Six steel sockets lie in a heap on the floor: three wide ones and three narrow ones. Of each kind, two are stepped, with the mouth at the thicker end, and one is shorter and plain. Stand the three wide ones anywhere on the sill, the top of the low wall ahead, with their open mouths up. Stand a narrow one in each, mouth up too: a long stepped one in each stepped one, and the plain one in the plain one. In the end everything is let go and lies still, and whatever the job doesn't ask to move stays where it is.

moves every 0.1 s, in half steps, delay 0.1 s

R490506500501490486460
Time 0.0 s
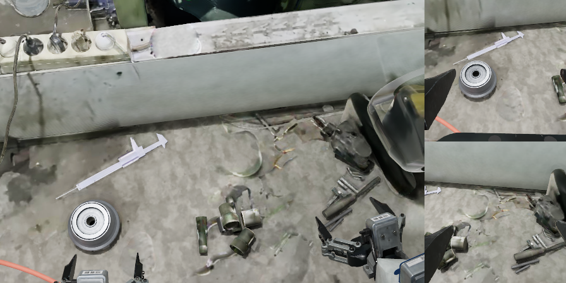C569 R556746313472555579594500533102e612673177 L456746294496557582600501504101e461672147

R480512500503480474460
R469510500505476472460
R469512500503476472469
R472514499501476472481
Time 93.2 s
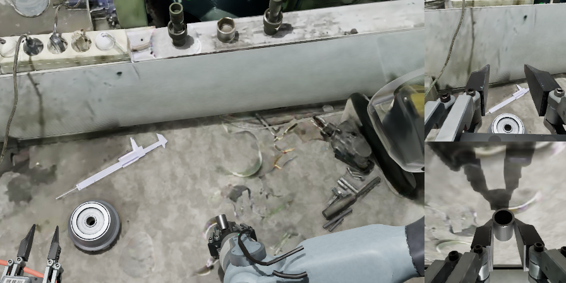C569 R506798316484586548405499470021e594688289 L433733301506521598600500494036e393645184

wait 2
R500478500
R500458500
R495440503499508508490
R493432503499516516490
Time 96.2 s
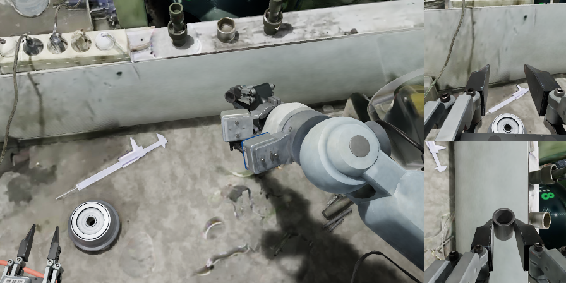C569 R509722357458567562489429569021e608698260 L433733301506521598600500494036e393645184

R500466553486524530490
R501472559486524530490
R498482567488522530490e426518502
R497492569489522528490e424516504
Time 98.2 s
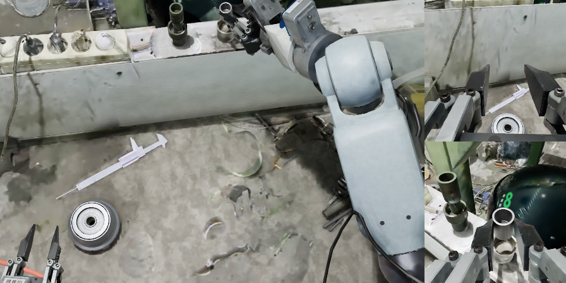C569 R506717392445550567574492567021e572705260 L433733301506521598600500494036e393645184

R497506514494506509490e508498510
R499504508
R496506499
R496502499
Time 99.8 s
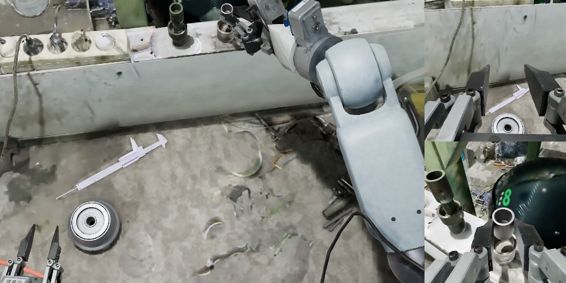C569 R506721394444549567576499565021e577705261 L433733301506521598600500494036e393645184

R502516498
R504518499e539496507
R502516498e547494511
R506512499
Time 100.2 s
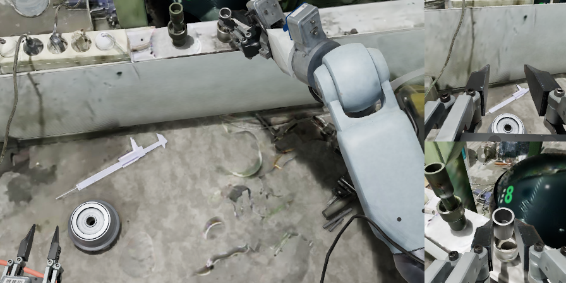C569 R506724393444549567576499565021e580705261 L433733301506521598600500494036e393645184

hold
hold
hold
R502504502
R502512500
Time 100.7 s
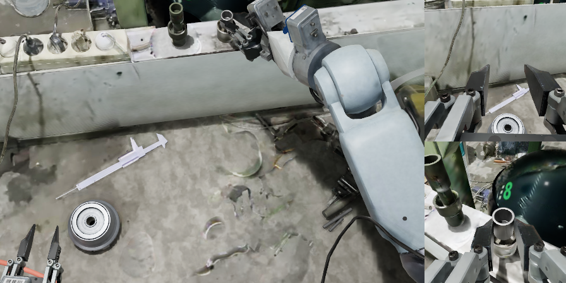C569 R506725393444549567576499565021e583704262 L433733301506521598600500494036e393645184

R502516500
R502518498e533494508
R500518498e539492511
R504518501
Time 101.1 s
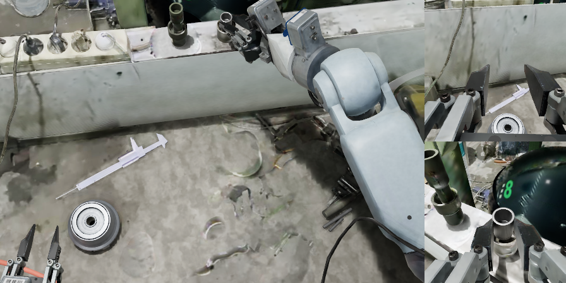C569 R506727393444549567576499565021e585704262 L433733301506521598600500494036e393645184

R498508500
hold
hold
hold
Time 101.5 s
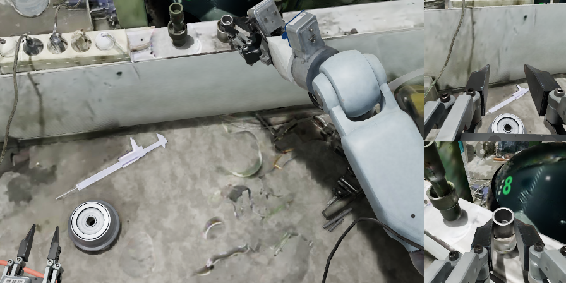C569 R506729393444549567576499565021e587703263 L433733301506521598600500494036e393645184

R500500500500500502515
R500500500500500502515
R502502498500500500513
hold
hold
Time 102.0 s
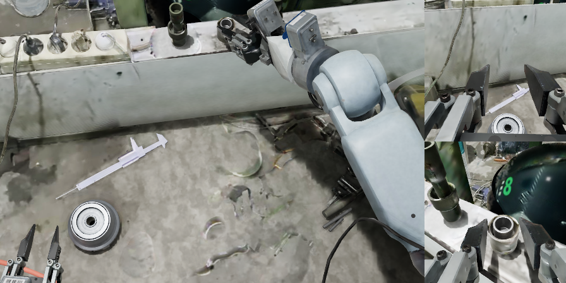C569 R506728393444549567576499565035e588703263 L433733301506521598600500494036e393645184

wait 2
R510488488
R521476477
R531458465
R533446455e559492479
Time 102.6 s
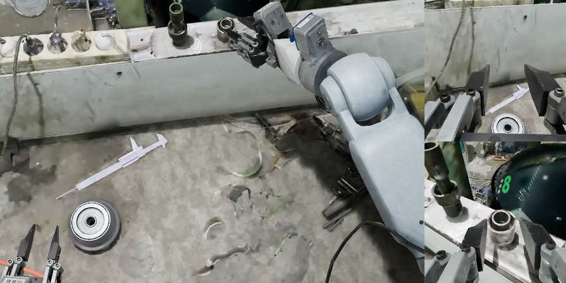C569 R510726390444549567576499565035e592703261 L433733301506521598600500494036e393645184

R526438448e631456508
R519438441
R509452443503496494500
R495458450e573454514
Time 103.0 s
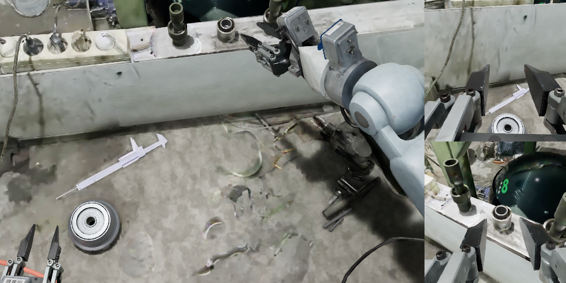C569 R516714380444549567577500564035e612696261 L433733301506521598600500494036e393645184

R497480473e543472512
R496490491
R494498497
hold
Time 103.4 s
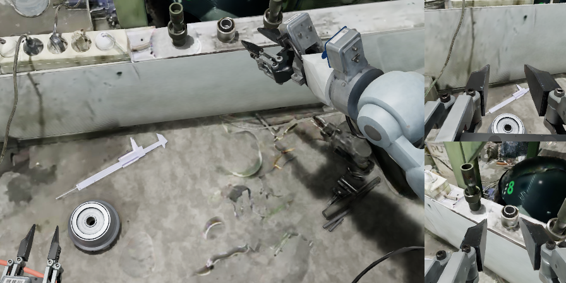C569 R516711376444549567576499565035e620691262 L433733301506521598600500494036e393645184

hold
hold
hold
hold
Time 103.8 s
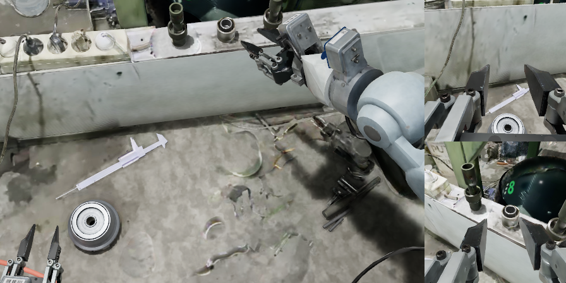C569 R516711375444549567576499565035e620691262 L433733301506521598600500494036e393645184

hold
hold
hold
hold
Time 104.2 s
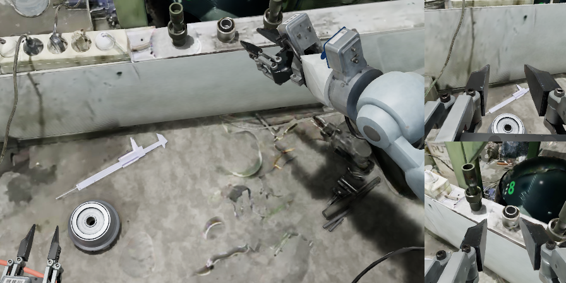C569 R516711375444549567576499565035e620691262 L433733301506521598600500494036e393645184

hold
hold
hold
hold
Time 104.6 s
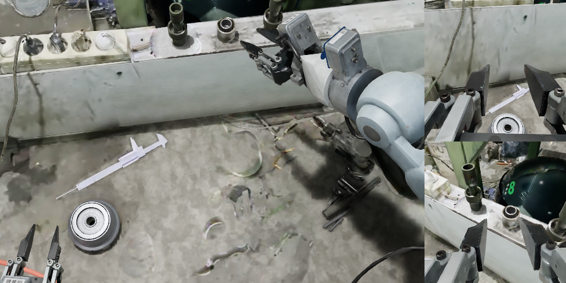C569 R516711375444549567576499565035e620691262 L433733301506521598600500494036e393645184

done
